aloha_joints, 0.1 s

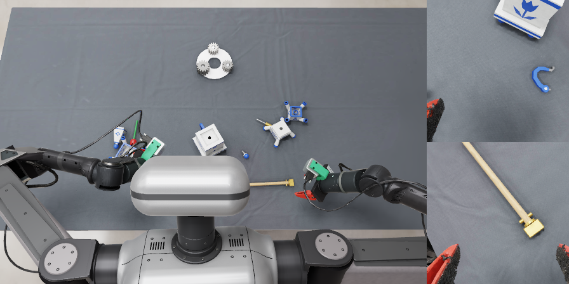R joints 7 85 -39 -4 -36 -13, 214 -323 111, 14 56 -81, 79 -56 -25, 72. L joints -17 132 -25 52 77 -71, 288 120 150, 34 -43 -83, -63 -77 14, 98. Camera 30 -19 1142, 31 -2 -95, -3 -100 1
[-0.301, 2.308, -0.431, 0.899, 1.349, -1.234, 1.00, 0.119, 1.491, -0.674, -0.068, -0.631, -0.231, 0.73]

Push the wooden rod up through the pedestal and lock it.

[-0.271, 2.315, -0.459, 0.945, 1.306, -1.187, 1.00, 0.081, 1.497, -0.724, 0.025, -0.581, -0.379, 0.72]
